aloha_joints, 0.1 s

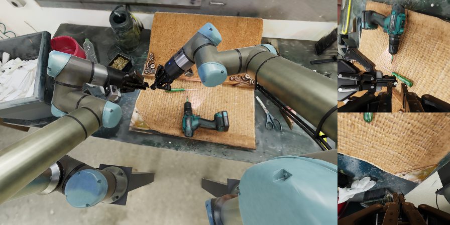R joints 105 -76 107 -116 -45 -97, 422 138 200, -24 67 -70, -94 -34 0, 3. L joints 75 -100 138 -159 -126 -45, 412 175 221, 25 -66 -71, -25 66 -71, 16. Camera 85 3 767, 36 9 -93, 11 -99 -6
[1.309, -1.745, 2.403, -2.767, -2.192, -0.780, 0.18, 1.825, -1.333, 1.862, -2.021, -0.788, -1.687, 0.04]

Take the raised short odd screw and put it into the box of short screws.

[1.303, -1.742, 2.405, -2.775, -2.188, -0.785, 0.19, 1.825, -1.333, 1.862, -2.021, -0.788, -1.687, 0.00]
